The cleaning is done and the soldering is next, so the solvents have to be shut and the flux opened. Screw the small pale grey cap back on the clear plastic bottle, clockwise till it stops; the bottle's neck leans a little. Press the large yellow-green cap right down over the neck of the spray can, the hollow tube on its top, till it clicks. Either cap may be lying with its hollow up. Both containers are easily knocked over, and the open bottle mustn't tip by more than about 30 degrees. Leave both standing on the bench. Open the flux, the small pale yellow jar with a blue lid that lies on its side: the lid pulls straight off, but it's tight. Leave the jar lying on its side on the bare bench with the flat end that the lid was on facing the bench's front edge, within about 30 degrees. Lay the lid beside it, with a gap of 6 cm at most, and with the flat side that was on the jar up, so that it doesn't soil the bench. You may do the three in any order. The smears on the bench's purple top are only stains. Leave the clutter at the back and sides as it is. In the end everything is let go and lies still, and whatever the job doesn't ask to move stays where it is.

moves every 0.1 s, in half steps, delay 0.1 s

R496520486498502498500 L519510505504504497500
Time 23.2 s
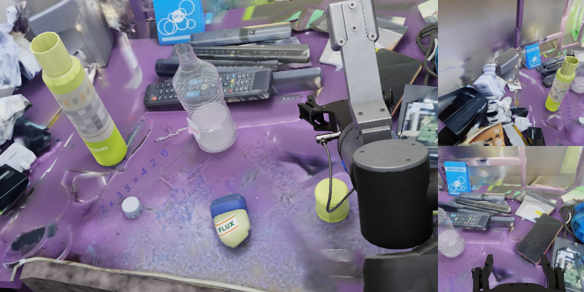C553 R513639367495555584600503504070e515637238 L352612360538559571588500452071e343614245

R490542473494504499500 L538518513509506495500
R480570444490506499500 L567534519514512488500
R475582425488508498500 L586542524518516485500e536528485
R471586411486506498500 L596550525518516483500e538526484
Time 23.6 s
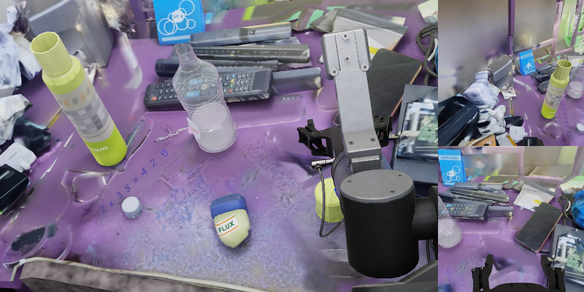C553 R512648360499558582600501500070e512635231 L361616364545551573585500447071e348619244

R471576409488506500500e485466407 L598560522516516484500
R479558426490504499500e495468426 L600562522516516484500
R482542442492502499500 L600560522516514484500
R492518471 L600560520514514486500
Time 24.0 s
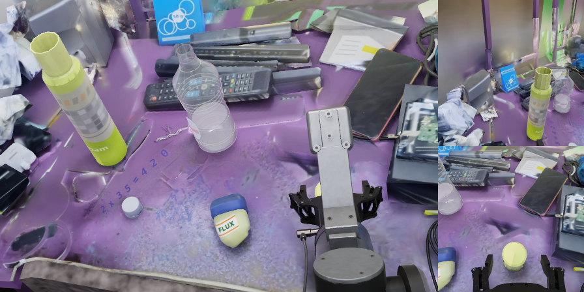C553 R508661345503563577600500496070e508630215 L380627369558536573579500438071e357625243

R494508489 L600562520514514486500
Re514498500 L592558519514512486500
Re518500501 L585556516512512488500
L562542511507508491500
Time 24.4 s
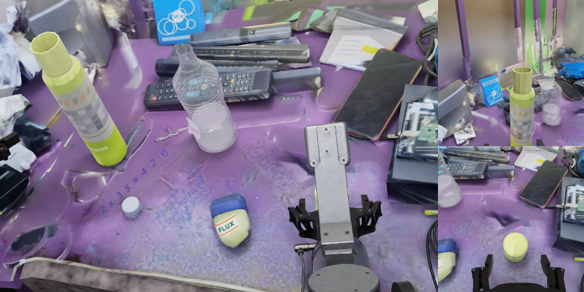C553 R507663343504564576600500495070e508629212 L398638372567522571573500431071e365630244

L546530510505506493500
L523514505
L508506501
hold
